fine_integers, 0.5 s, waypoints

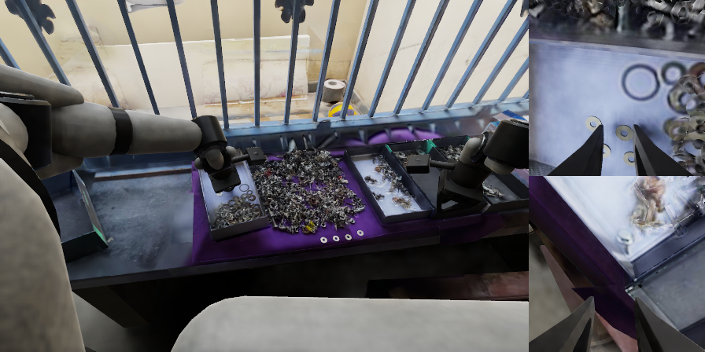R 434 -343 74, 1 0 -100, 89 -46 1, 32. L 530 164 22, 29 -6 -96, -89 -39 -24, 23. Base. Camera 62 61 549, 69 1 -72, 2 -100 1
43403,-34290,7380,26755,16300,97,3170,52996,16381,2165,-24988,16648,-4233,2306,0,0,0

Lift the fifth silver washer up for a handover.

41977,-27830,7036,25833,17446,19,3161,52862,17376,9309,-25204,16382,-4704,2222,0,0,-4
